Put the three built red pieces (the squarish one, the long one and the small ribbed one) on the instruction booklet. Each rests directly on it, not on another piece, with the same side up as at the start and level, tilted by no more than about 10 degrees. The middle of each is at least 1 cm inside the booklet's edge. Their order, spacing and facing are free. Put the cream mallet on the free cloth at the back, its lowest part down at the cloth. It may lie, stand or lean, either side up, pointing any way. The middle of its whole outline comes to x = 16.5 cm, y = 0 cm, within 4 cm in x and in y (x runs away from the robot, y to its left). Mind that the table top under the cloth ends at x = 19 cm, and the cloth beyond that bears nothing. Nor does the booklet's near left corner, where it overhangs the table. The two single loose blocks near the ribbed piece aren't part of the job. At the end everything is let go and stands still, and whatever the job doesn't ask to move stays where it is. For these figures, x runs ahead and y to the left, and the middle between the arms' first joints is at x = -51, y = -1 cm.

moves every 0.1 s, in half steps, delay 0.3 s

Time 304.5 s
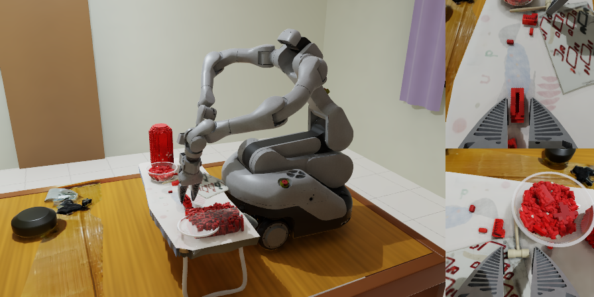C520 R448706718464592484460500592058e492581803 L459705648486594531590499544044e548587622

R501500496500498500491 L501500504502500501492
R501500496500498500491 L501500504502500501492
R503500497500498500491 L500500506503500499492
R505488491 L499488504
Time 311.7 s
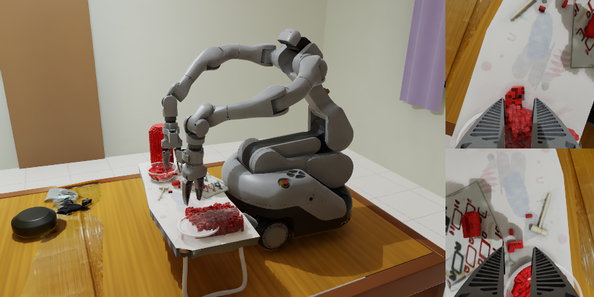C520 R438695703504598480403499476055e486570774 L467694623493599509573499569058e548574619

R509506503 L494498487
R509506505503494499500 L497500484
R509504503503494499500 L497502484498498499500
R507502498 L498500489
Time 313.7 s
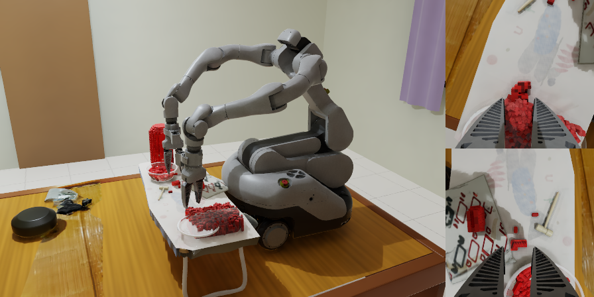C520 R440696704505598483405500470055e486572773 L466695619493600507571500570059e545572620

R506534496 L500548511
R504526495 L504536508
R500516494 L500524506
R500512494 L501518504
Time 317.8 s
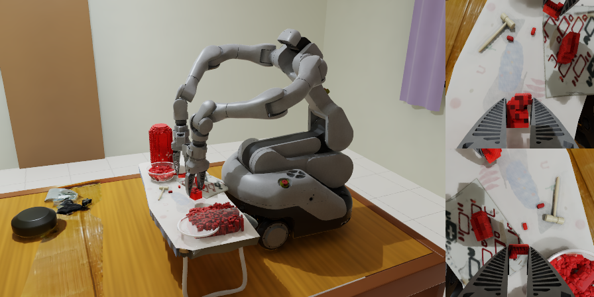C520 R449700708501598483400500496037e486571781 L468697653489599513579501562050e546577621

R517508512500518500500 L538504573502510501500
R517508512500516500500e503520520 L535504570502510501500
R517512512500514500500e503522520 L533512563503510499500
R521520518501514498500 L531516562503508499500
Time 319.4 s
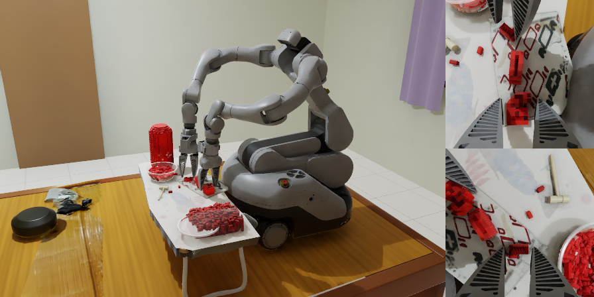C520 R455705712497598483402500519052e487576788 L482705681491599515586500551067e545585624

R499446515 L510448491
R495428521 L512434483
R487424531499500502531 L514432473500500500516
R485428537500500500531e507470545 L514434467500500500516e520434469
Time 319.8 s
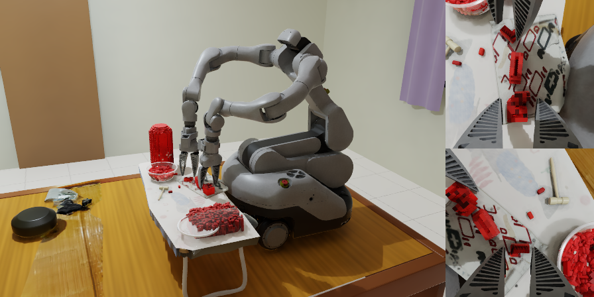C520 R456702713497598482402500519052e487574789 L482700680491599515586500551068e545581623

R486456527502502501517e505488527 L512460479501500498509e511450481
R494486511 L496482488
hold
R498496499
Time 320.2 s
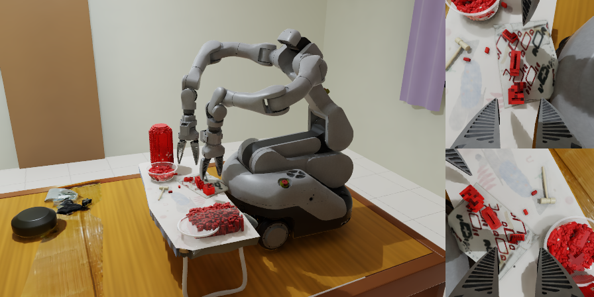C520 R455689718497598482402500519081e487567796 L485688676492599515586499551082e548573618

hold
hold
R498496499
hold
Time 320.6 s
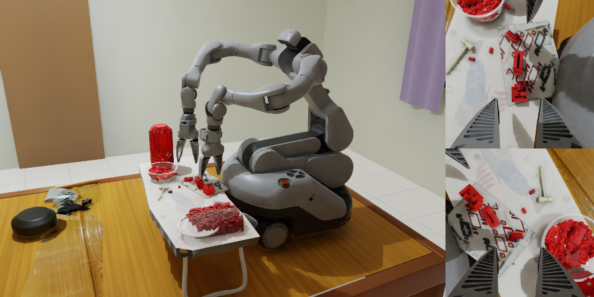C520 R455688719497598483402500519083e488567797 L484687675491599515586500551083e548571618

hold
hold
hold
hold
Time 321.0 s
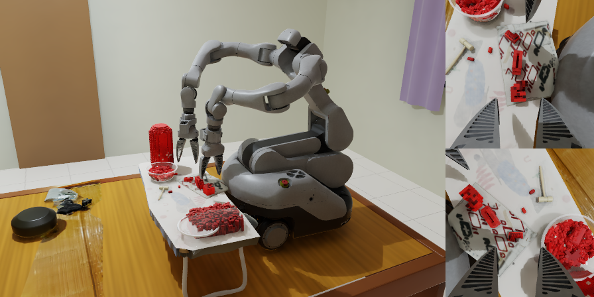C520 R454688719497598483402500519083e488567797 L484687675492599515586499551083e548571618

hold
hold
hold
hold
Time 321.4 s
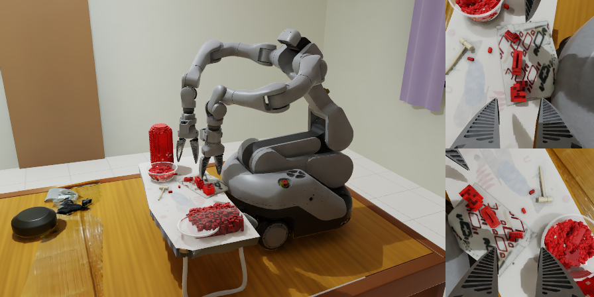C520 R454687719497598483402500519083e488567797 L484687675492599515586499551083e548571618

hold
hold
hold
hold
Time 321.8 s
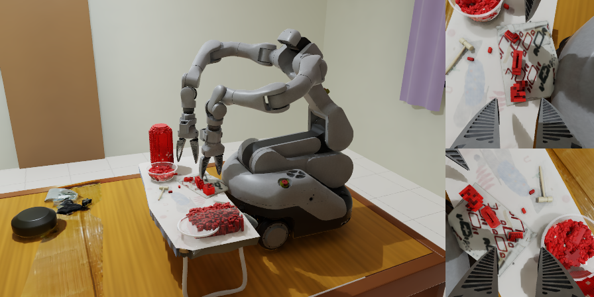C520 R454687719497598483402500519083e488567797 L484687675492599515586499551083e548571618

hold
hold
hold
hold
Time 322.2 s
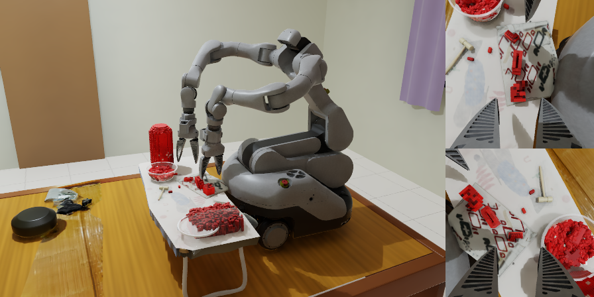C520 R454687719497598483402500519083e488567797 L484687675492599515586499551083e548571618

done
